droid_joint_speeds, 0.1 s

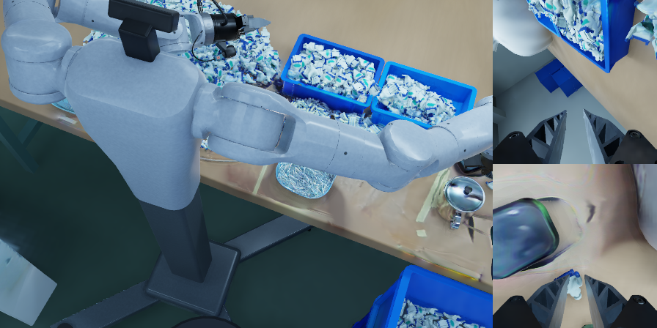R joints -57 -23 47 -35 7 34 43, 306 -748 29, 6 -40 -92, 24 -89 40, 16. L joints 23 -50 15 -107 54 24 -5, 459 -84 186, 63 -74 -24, 30 51 -81, 18. Camera -440 -345 1225, 43 15 -89, 33 -95 0

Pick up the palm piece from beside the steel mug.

[0.06, -0.03, -0.02, 0.06, -0.03, -0.02, 0.02, 0.82, 0.00, 0.00, 0.00, 0.00, 0.00, 0.00, 0.00, 0.77]
